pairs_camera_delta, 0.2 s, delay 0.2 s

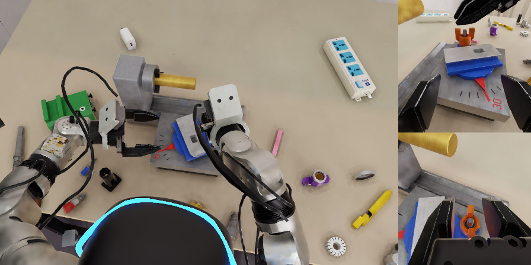R 29 -40 678, -25 -47 84, 96 -25 14, 31. L -94 0 691, 97 0 24, 12 87 -48, 70. Camera 710, 0 -46 -89

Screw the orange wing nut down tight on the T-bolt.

R: position x=+4 y=+13 z=+24 rotation rx=-0.4 ry=+0.9 rz=+0.9 grip=-1 | L: position x=+0 y=+0 z=+0 rotation rx=+0.1 ry=+0.0 rz=+0.0 grip=+1
